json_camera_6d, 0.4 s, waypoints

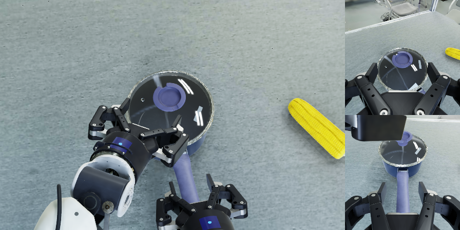R 30 116 859, -17 -44 88, 98 -18 10, 60. L -31 -8 857, 32 -53 79, 93 32 -16, 88. Camera 974, 0 -46 -89
{"right": {"position": [0.030, 0.116, 0.859], "rotation": [-0.117, -0.881, -0.458, 0.979, -0.181, 0.097], "gripper": 0.060}, "left": {"position": [-0.031, -0.008, 0.857], "rotation": [0.163, -0.788, -0.593, 0.934, 0.317, -0.165], "gripper": 0.088}}

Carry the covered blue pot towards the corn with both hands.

{"done": true}
